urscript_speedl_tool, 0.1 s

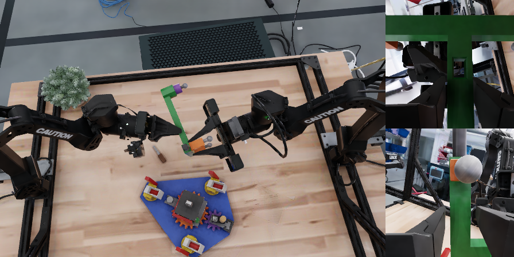R -6 652 248, -91 -7 -41, -38 -24 89, 29. L -50 683 304, 99 -1 -14, 5 96 28, 22. Camera 884, -1 91 41, 100 2 0

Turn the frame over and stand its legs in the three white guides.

speedl(in_tool([0.032, -0.026, -0.150, -0.01, -0.07, 0.11]), a=5) # right
rq_move(163) # right
speedl(in_tool([0.004, 0.002, 0.031, -0.08, 0.03, -0.24]), a=5) # left
rq_move(219) # left
